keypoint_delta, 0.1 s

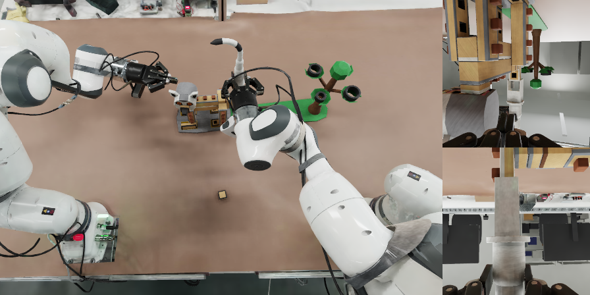R 50 732 526, -10 25 96, -99 1 -10, 35. L -184 829 577, 98 0 -21, 21 1 98, 1. Camera 1032, -1 94 35, 100 1 0

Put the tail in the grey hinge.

R500506501465501496535500503 L500500500499500496501500504
